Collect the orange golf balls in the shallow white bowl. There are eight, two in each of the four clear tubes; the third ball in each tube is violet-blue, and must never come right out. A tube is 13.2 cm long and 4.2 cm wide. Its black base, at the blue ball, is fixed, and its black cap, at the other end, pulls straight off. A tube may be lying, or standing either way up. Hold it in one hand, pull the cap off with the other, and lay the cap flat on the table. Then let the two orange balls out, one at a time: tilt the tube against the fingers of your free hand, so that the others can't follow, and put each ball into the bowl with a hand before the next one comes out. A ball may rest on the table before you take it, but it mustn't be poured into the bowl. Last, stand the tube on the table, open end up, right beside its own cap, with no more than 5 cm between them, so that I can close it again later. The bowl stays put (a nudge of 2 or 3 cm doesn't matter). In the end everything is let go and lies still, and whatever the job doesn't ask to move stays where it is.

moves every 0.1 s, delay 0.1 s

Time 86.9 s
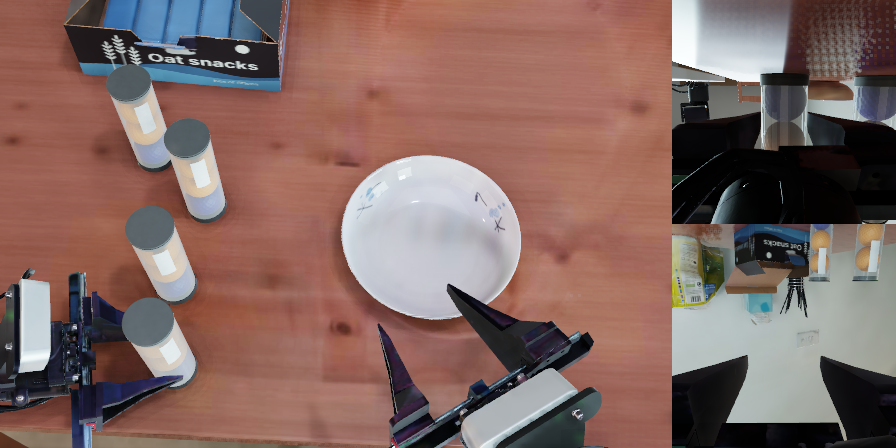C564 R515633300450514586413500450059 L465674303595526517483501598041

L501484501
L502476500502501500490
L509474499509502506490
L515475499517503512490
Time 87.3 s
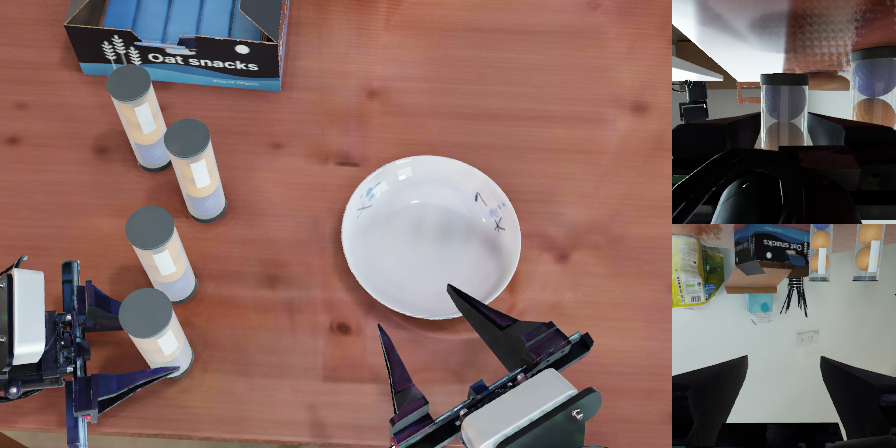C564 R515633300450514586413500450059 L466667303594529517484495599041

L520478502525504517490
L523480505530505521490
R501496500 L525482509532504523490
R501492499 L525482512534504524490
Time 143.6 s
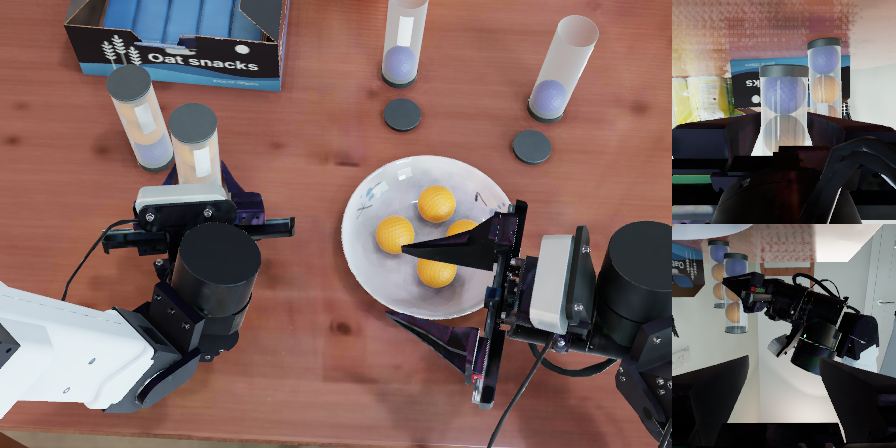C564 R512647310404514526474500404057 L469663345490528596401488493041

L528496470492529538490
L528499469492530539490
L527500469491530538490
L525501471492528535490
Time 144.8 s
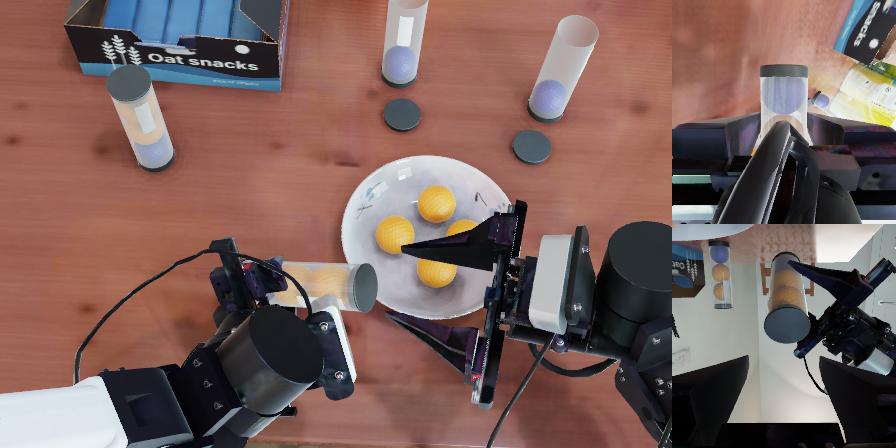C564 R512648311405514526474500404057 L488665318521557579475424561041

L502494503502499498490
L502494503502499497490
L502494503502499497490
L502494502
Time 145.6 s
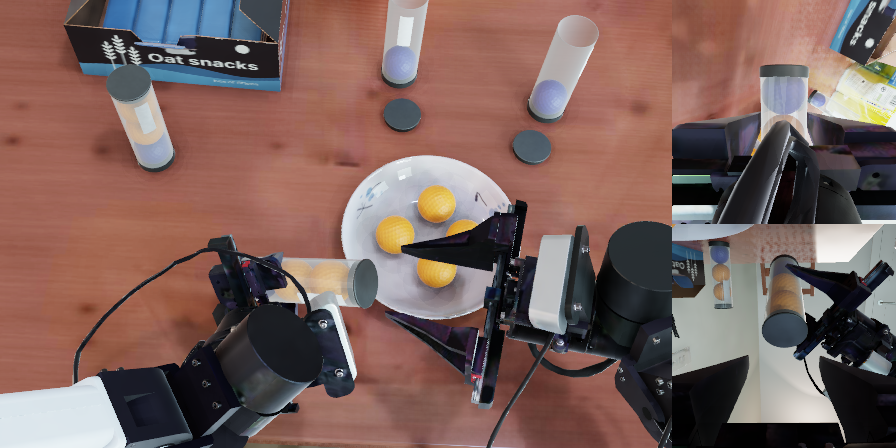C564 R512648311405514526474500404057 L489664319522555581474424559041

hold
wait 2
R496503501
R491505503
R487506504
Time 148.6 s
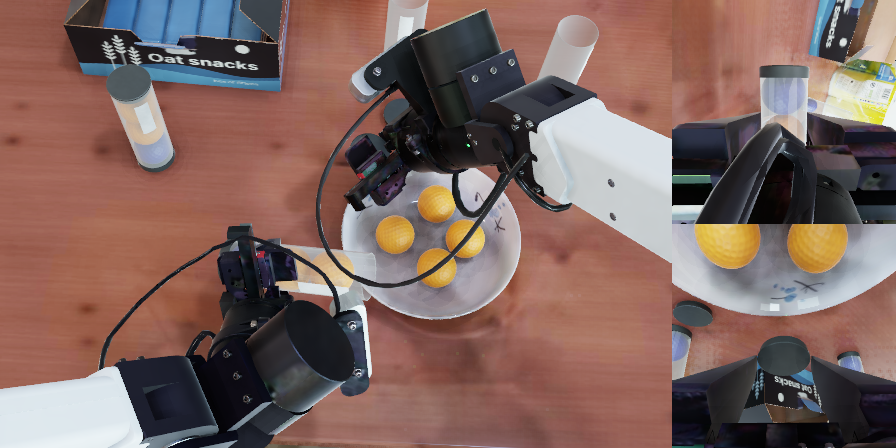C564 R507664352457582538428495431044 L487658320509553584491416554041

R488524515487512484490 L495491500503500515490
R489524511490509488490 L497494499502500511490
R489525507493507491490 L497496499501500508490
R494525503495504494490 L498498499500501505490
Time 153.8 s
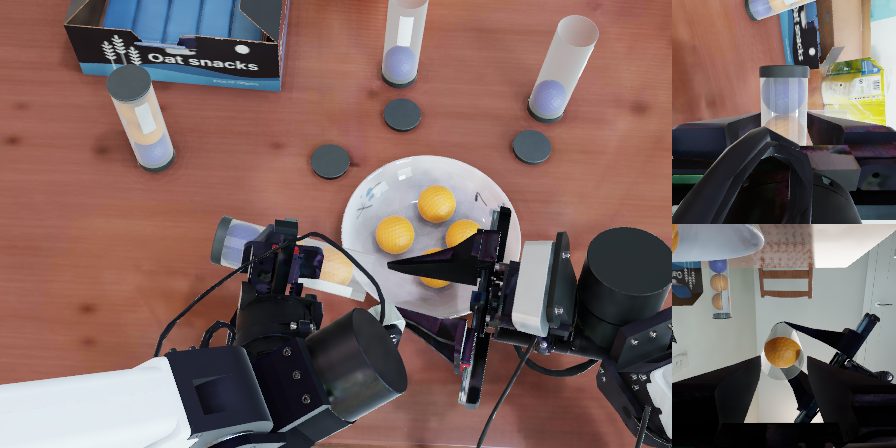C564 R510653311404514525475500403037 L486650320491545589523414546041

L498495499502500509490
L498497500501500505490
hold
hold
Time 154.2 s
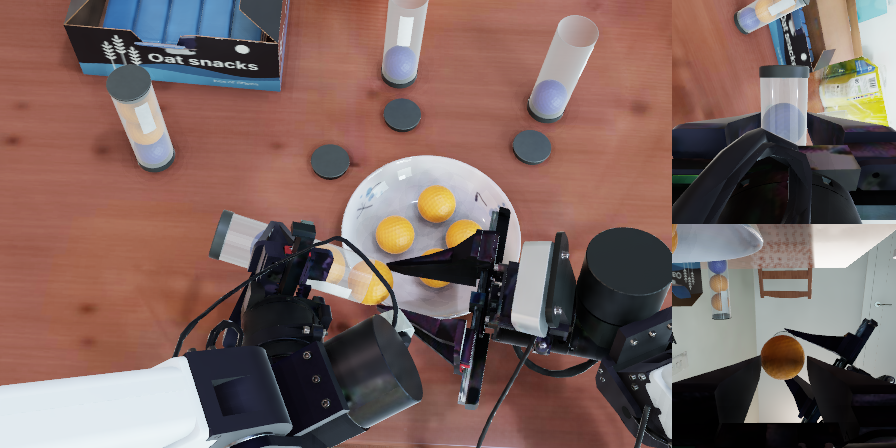C564 R510653311404514525475500403037 L486648320488543590530416545041

hold
hold
hold
R500499500500500500464
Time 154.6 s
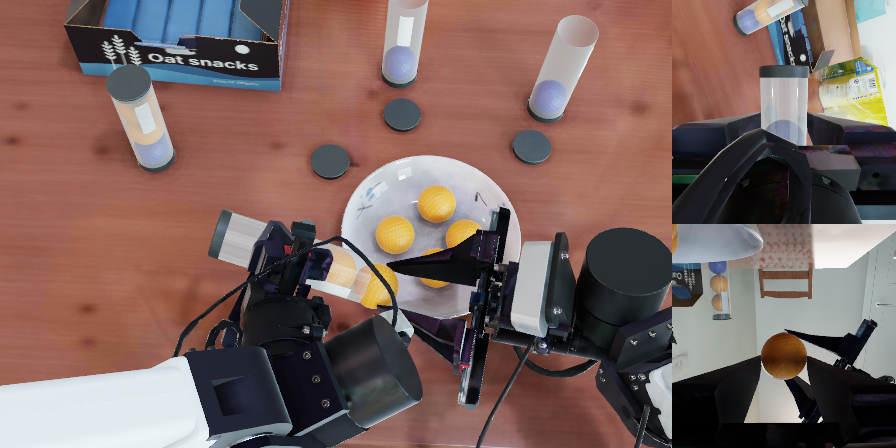C564 R510653311404514525475500403037 L486648320488543590530416544041

R499500500500500500464
R499500500500500500465
R500500500500500500465
R500499500500500500465
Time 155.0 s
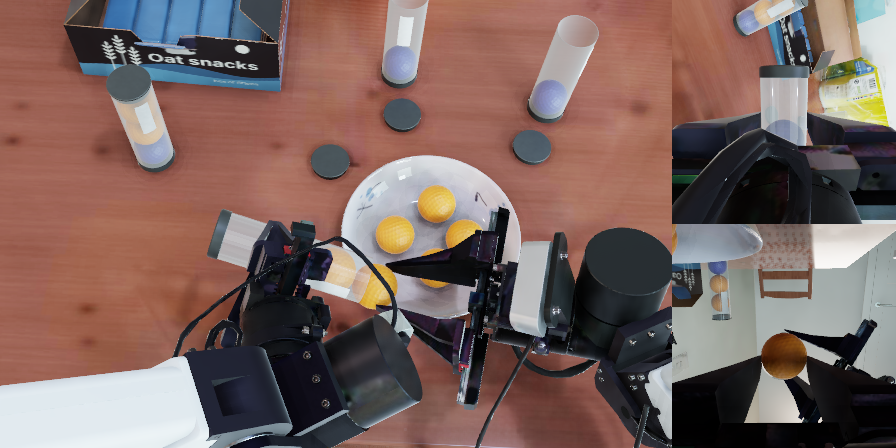C564 R510653311404514525475500403037 L486648320487542590530416544041

hold
L499505500498500493490
L498510501497500487490
R505500499 L499513501496500483490
R510499498 L501513501496500483490
R518498497 L502510501497500485490
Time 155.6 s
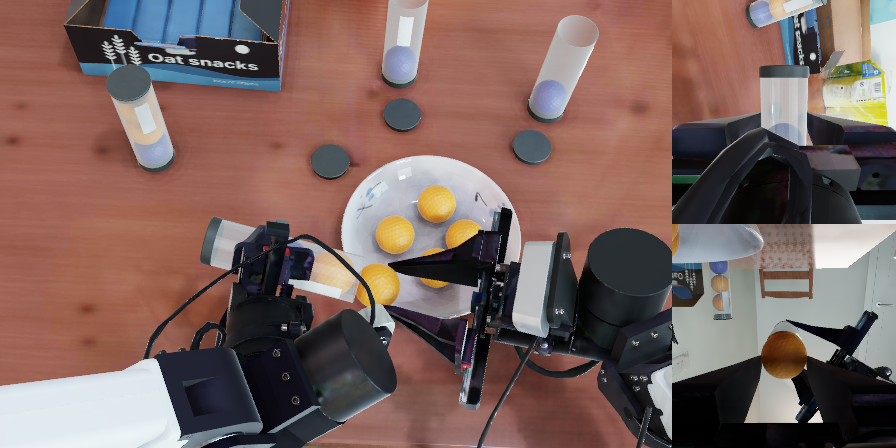C564 R511653311404514526474500403037 L484652320493547588519414548041

R523497496500499499490 L503508501498501488490
R521500506498501494490 L504505500499501491490
R517504516496503490490 L504502500499501494490
R511510530492509482490 L503501500499500496490
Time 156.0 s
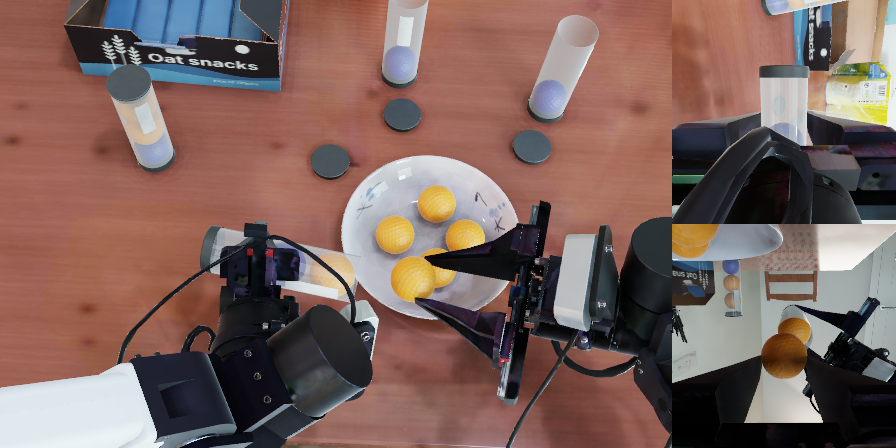C564 R519651314406520528471500404037 L484655320499550587509414550041

R506515540488513476490 L502500500
R502520549486516470490 L502500500
R499525552484517468490 L502501500
R498529547485516469490
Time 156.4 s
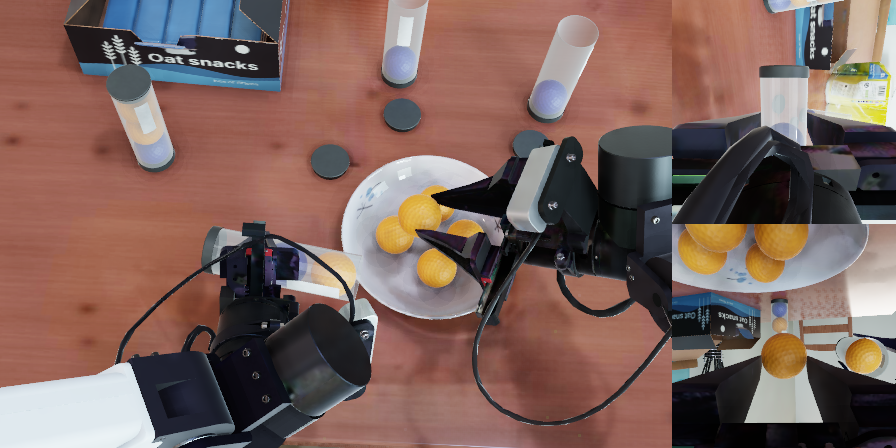C564 R520655334425553539453498412037 L484655320499550586508414550041

R499532541486516471490
R499533527490511481490
R499532515494506489490
R498524507497502496490
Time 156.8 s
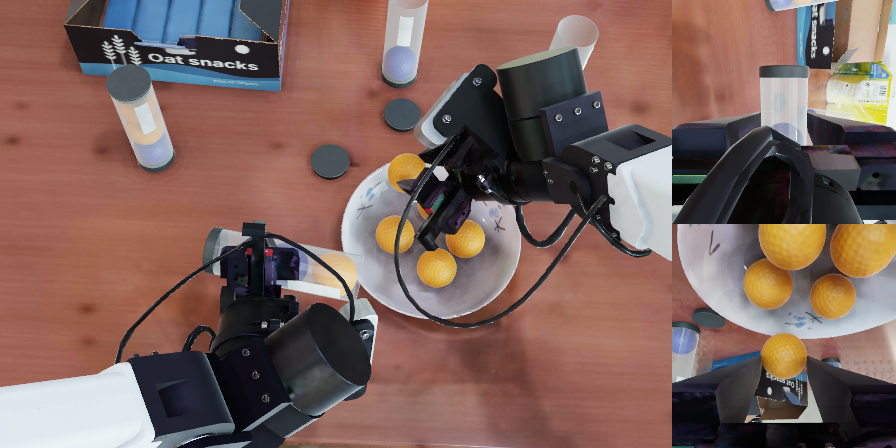C564 R519667346448576539441501419036 L484655320499551586507414551041

R497516504
R497507503
R498502502
R499500501500500500514
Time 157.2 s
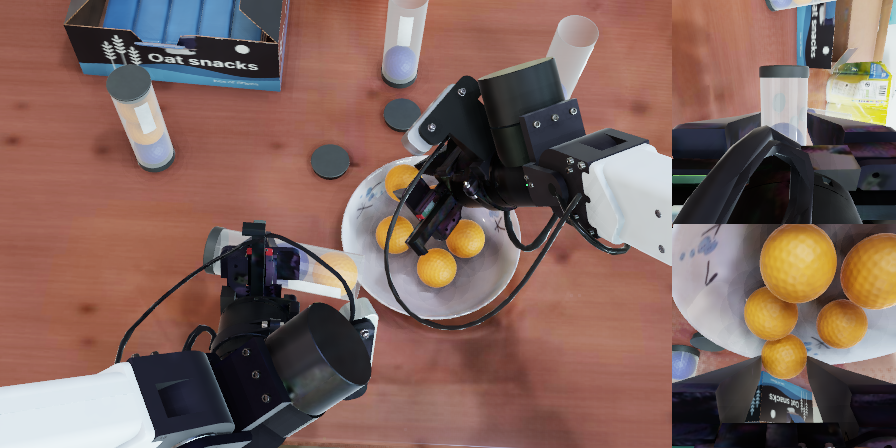C564 R519671347449577539440501420036 L484655320500551586507414551041

R499500501500500500512
R501495500500500500509
R503490498
R506480489501498504490
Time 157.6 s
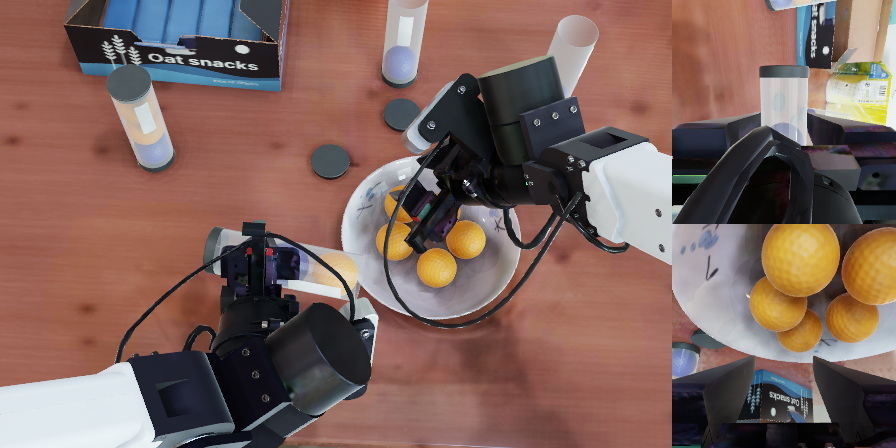C564 R519670347449577539440501420047 L484655320500551586507414551041

R508473481503496507490
R505473465507489517494
R502476454511484526500
R497477449514482530500
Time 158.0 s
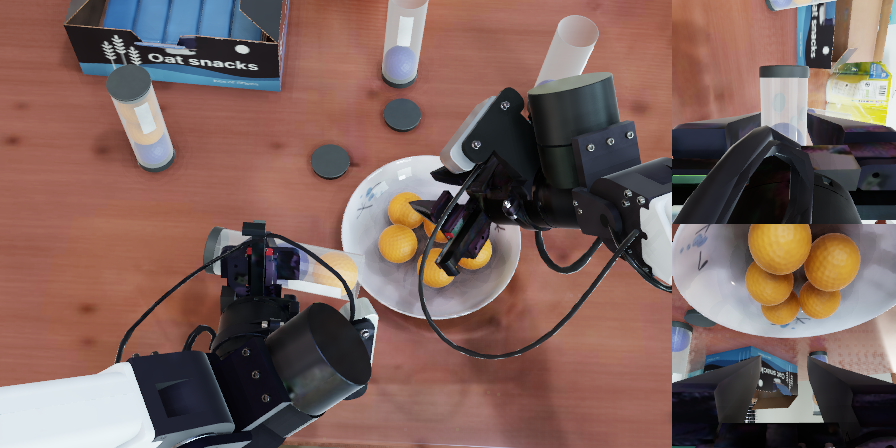C564 R522661336436567539446497416037 L484655320500551586507414551041

R494476449516481531500
R491479456515483529500
R489481462513486525500
R486484473511490519500
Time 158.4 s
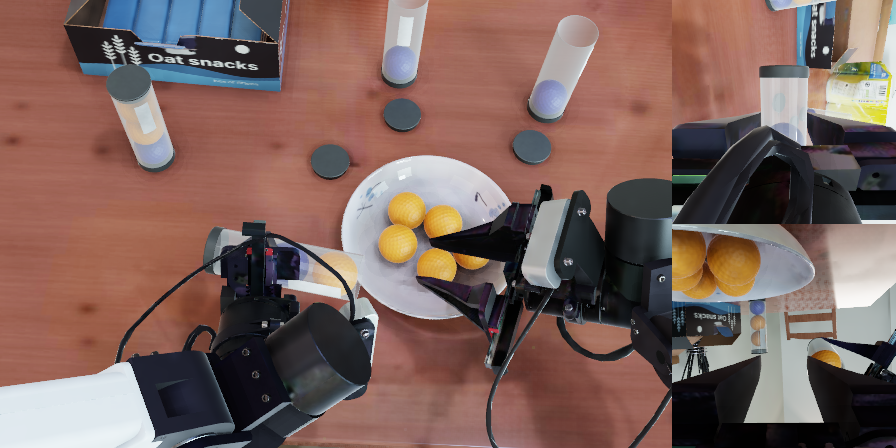C564 R519656317411533531466496406037 L484655320500551586507414551041

R483487480508492514500
R482492491505495508500
R481495498503498505500
R485499502
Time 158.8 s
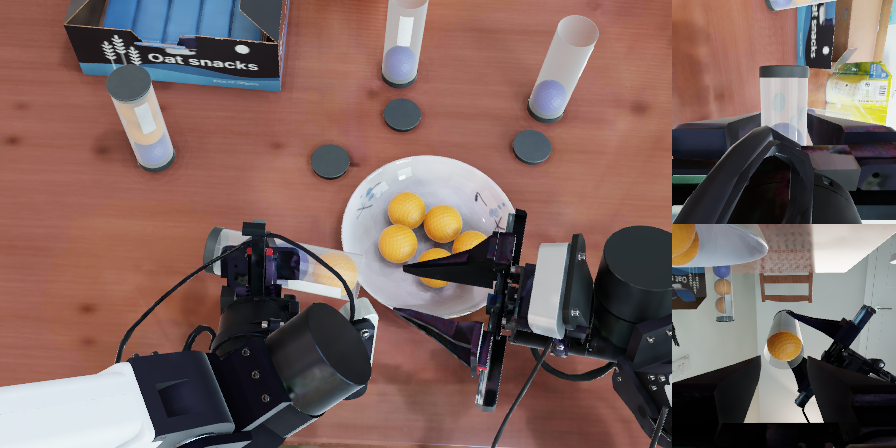C564 R513653311404516525475500403037 L484655320500551586507414551041

R489500503
R495500502
R498501501
hold
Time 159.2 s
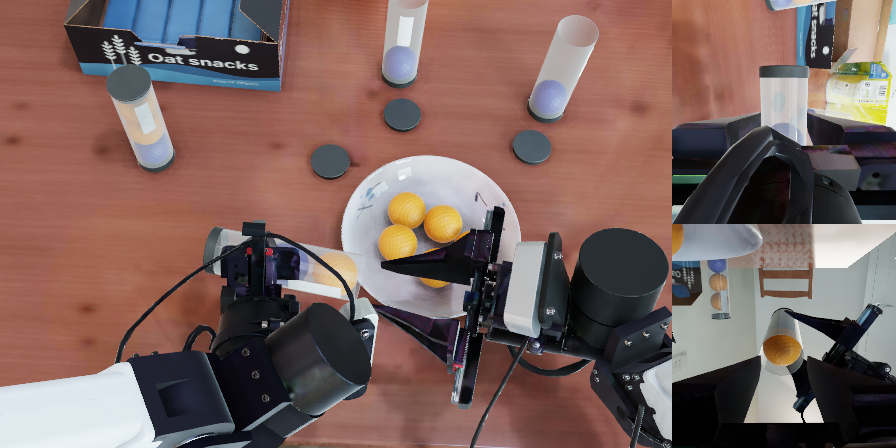C564 R509653312404514525475501403037 L484655320500551586507414551041

hold
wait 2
L500498500500500502490
R500500501500499500500 L500496500501500504490
L499494500502500510490
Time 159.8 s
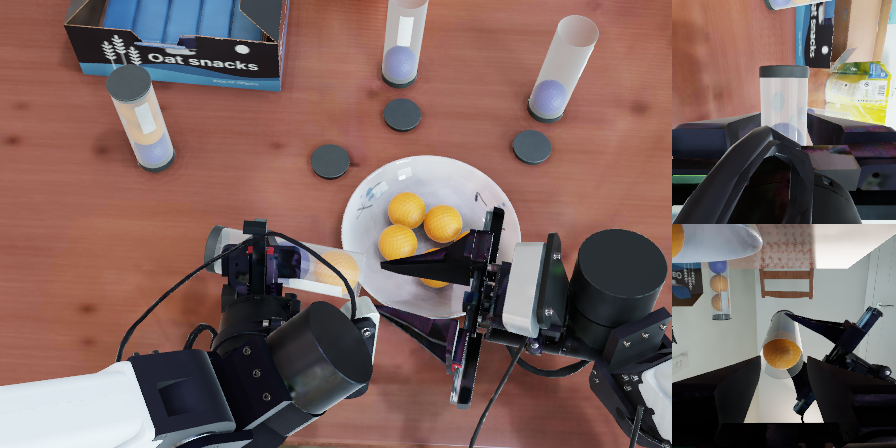C564 R509653312404514526474501403037 L485654320500550586507414550041

L497491499503500515490
L497489499504500517490
L497489499504500518490
L497492499503500514490
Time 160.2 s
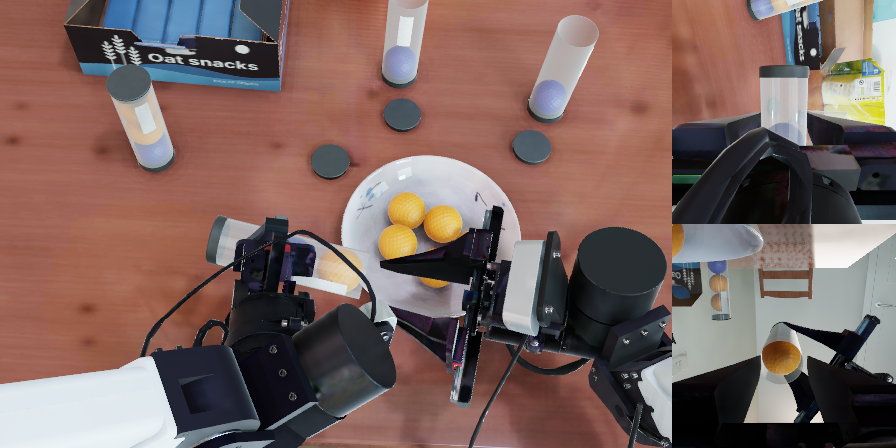C564 R509653312404514525475501403037 L485650320492546588521414547041

L496494499502499511490
L497497499501499507490
L497499499501500505490
L497500499501500503490
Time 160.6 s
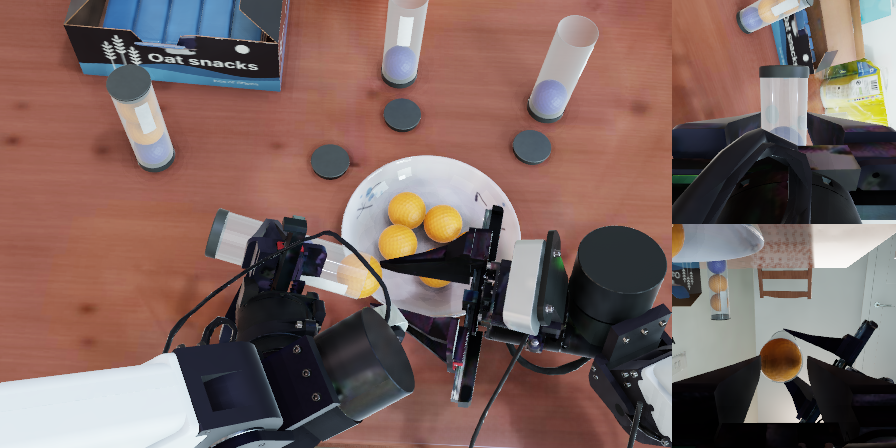C564 R509653312404514525475501403037 L485649320488544589528415546041

L498499499
L499499499
L499499500
hold
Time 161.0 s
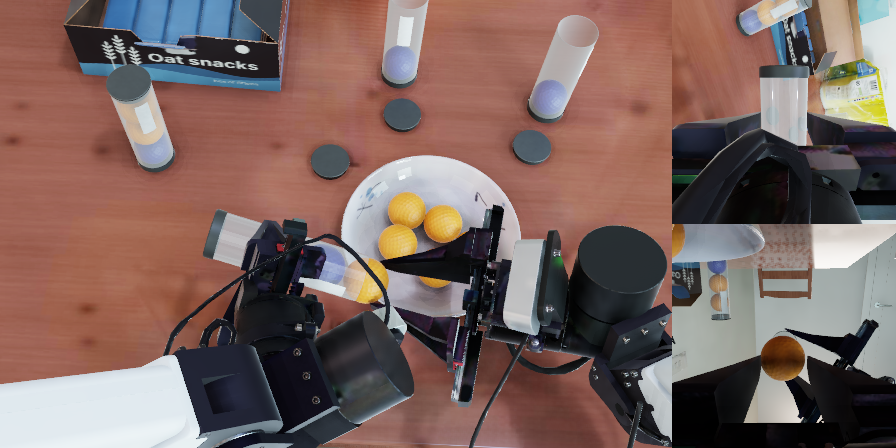C564 R509653312404514525475501403037 L485649320488543589529415545041

hold
hold
hold
R501500501
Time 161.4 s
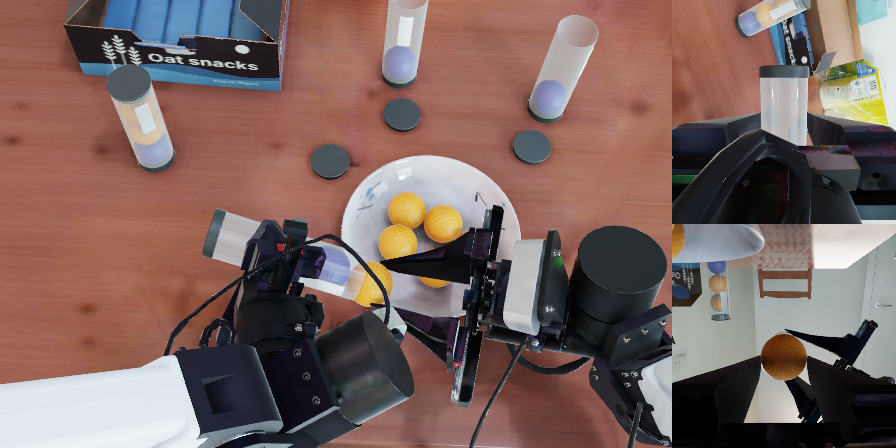C564 R509653312404514525475501403037 L485648320487543589529415545041

R502500503
R502500502
hold
R500499500500500500463
R500499501500500500463
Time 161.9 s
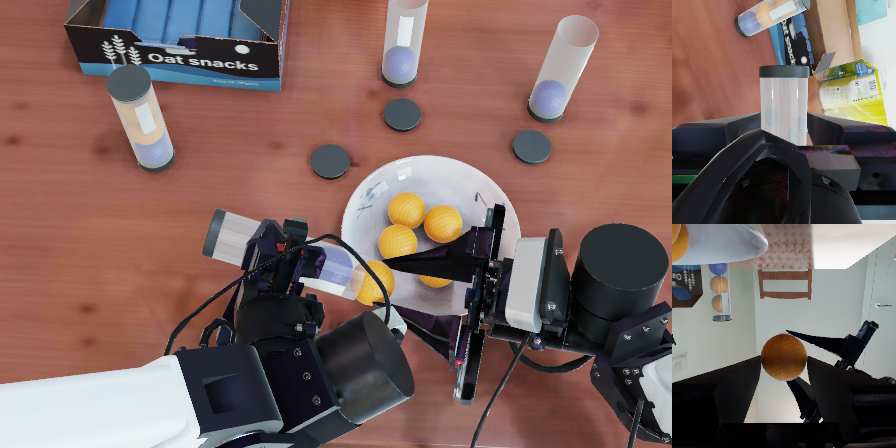C564 R509654312404514524475500403037 L485648320487543589529415545041

R500499501500500500465
R500499500500500500465
R500499500500500500465
hold
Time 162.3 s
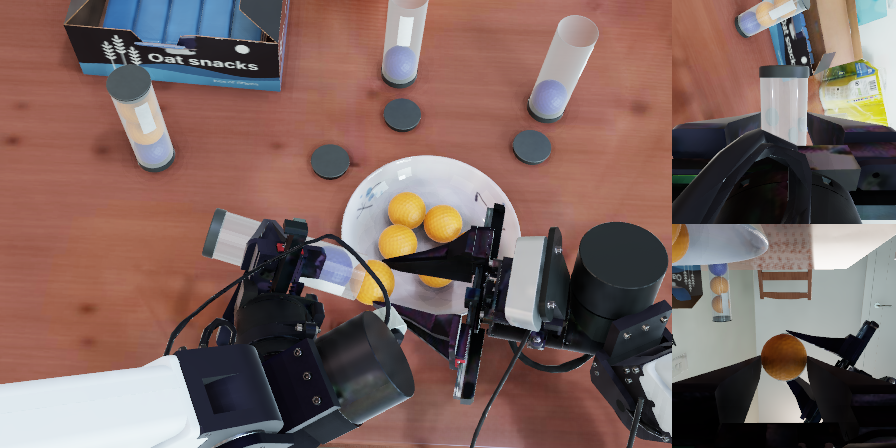C564 R509654312404515524475500403037 L485648320487543589529415545041

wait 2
L498505500498500494490
L497510500497500488490
R505499499 L498514500496500482490
R510499498 L500514501496501479490
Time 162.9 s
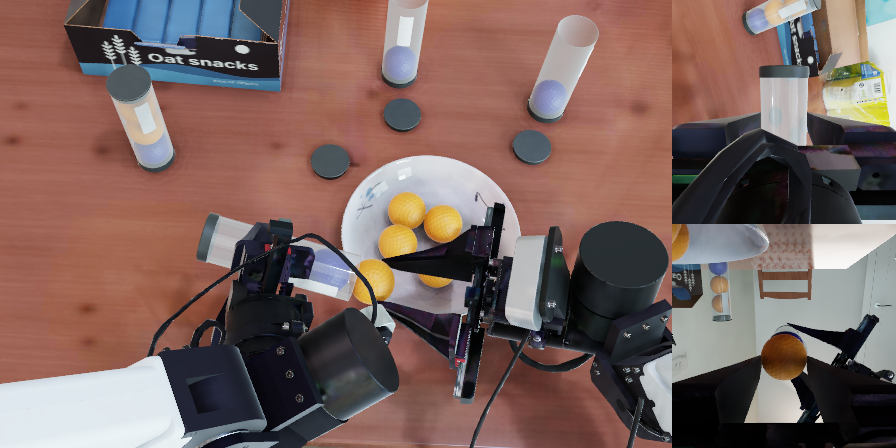C564 R510653312404514525475500403037 L483652320491547588520414548041

R519498498 L502514501496501478490
R525498498499500498490 L504513500497501478490
R524500507497503494490 L505511500497500481490
R520503515495505490490 L505508500498500484490
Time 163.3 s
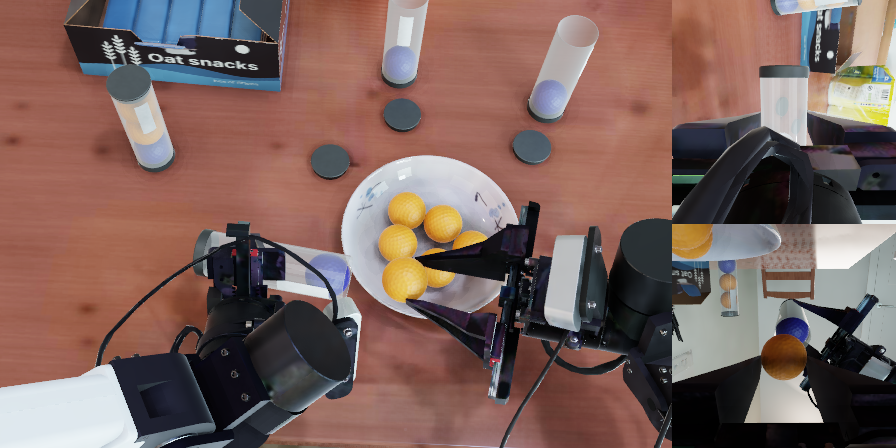C564 R517652313405516526474501404037 L482657321502552586503414552041

R516508529491509482490 L505503505499500488490
R514512539489512477490 L505500509499500490490
R513518549486516471490 L507499515498500484490
R512522554484518468490 L508500519497500478490
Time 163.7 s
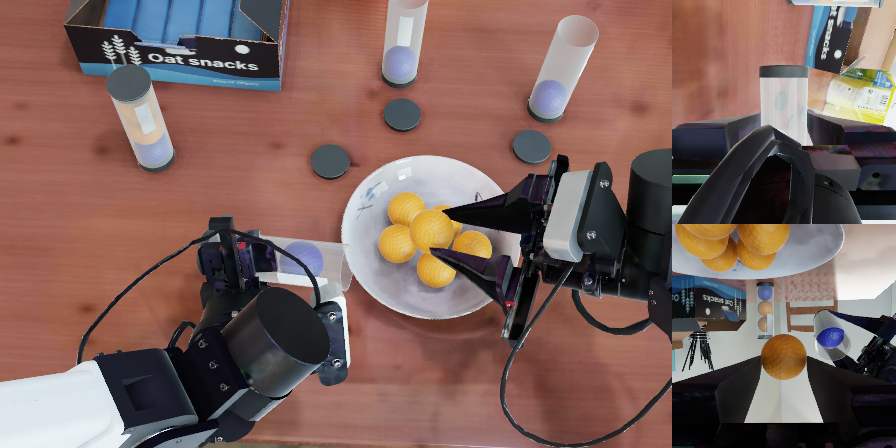C564 R524652329417543536459498409037 L483659324509553584488417554041

R509527551484518469490 L509500523497498468490
R507531545485517471490 L511499526497498462490
R503533529489511480490 L513499529496498457490
R501532516493507489490 L514498531496498454490
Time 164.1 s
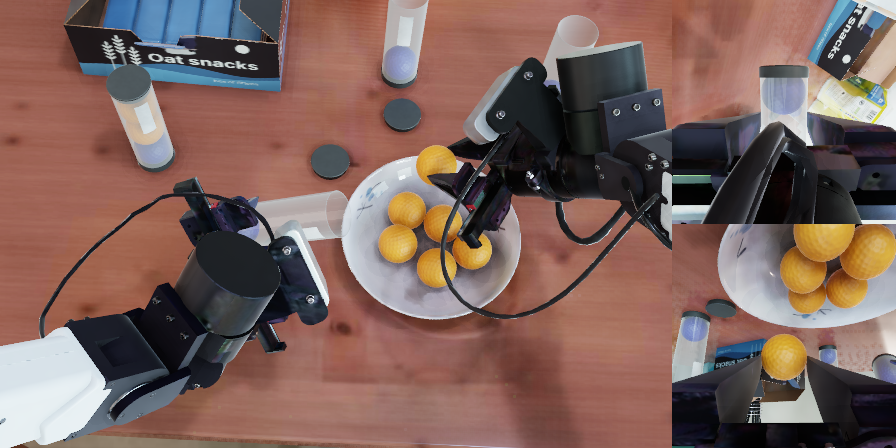C564 R526662347445573540442501418037 L484660334527551582453433557041

R499525507497503495490 L514498531496498453490
R498517505 L514498529497498453490
R498507504 L512499525497498456490
R499503503 L511500522498499460490
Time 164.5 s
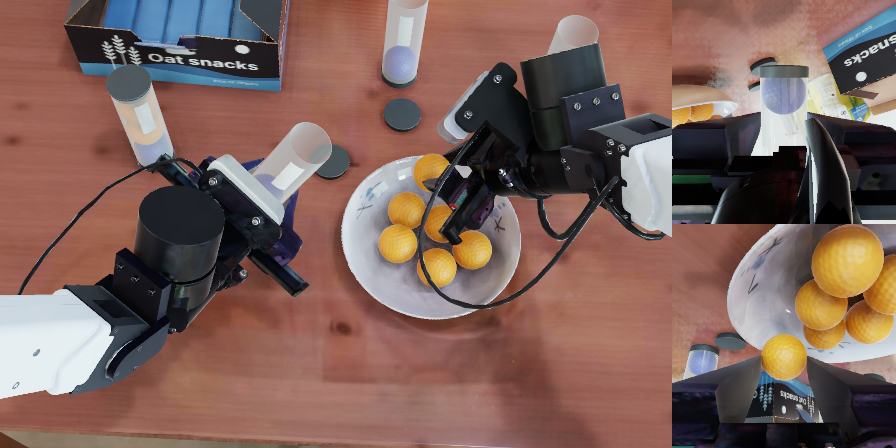C564 R526669348449577538441501419037 L487664346546537581422473557041

R499501502500501500514 L509504516499500469490
R499501501500501500512 L508507511500500476490
R501496500500501500509 L506509506501501485490
R503491498 L504511502501501492490
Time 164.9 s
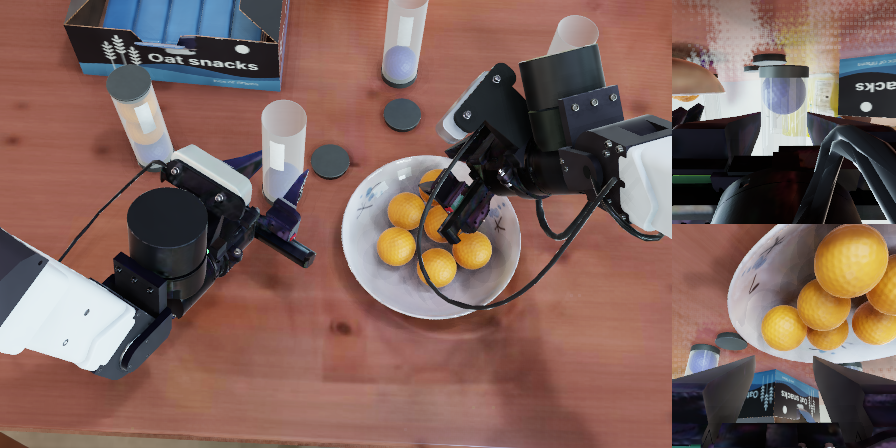C564 R526669349449577539441501420047 L489668351553526581417497555041

R505480490501499503511 L503508500501501496490
R506472482502497506511 L503505499
R500470465506490517507 L503501498
R495472452510484526500 L503499498
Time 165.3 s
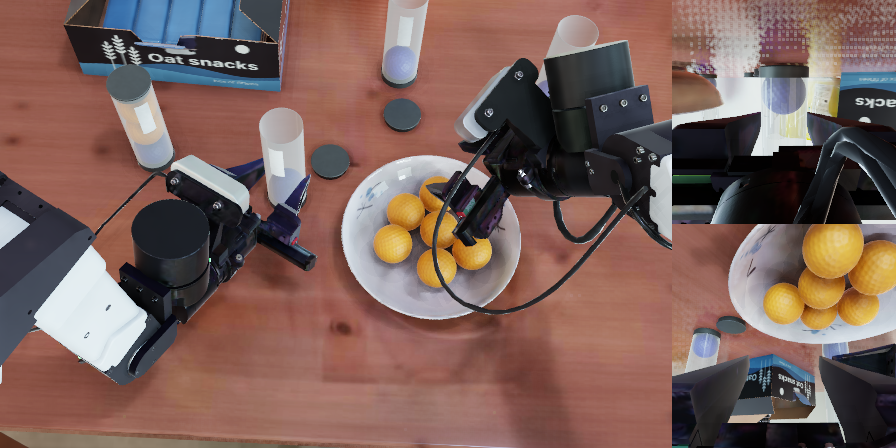C564 R527660341441570540443499418058 L490672351553524581416501555041

R490472446514482531500 L503498498501502499526
R487470445516481533500 L503499497501502500526
R488474453515484529500 L502499497500502500522
R490477461513486524500 L502501497500502500505
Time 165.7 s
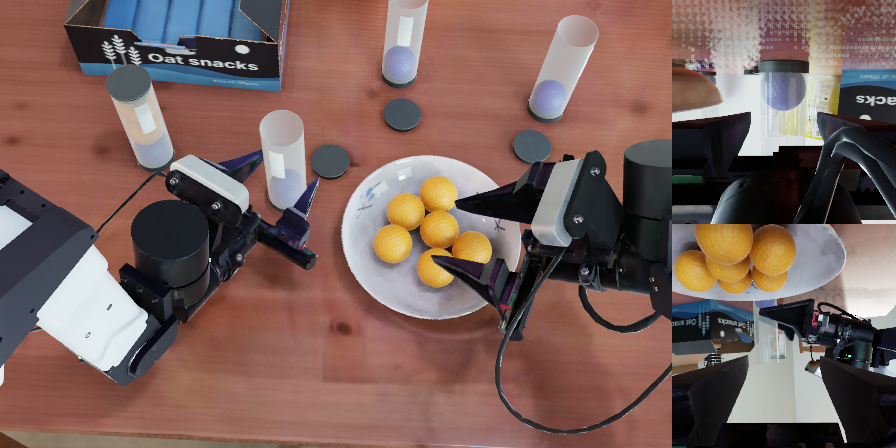C564 R523652320412535533464496407058 L490671351554523581416501555065

R493480470509490518500 L502501498
R494483474507493513500
R496488481504496508500
R497492486502498504500
